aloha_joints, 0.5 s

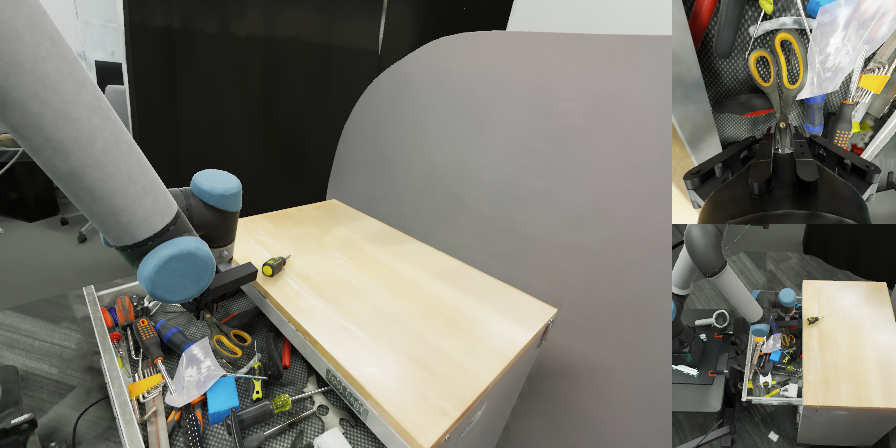R joints -181 -56 122 -153 -76 80, 491 181 -64, -5 24 -97, -99 -15 1, 18. Camera 318 -375 390, 61 68 -41, 77 -64 9
[-3.166, -0.974, 2.122, -2.670, -1.330, 1.394, 0.21]

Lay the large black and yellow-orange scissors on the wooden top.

[-3.107, -1.086, 2.090, -2.547, -1.325, 1.457, 0.00]
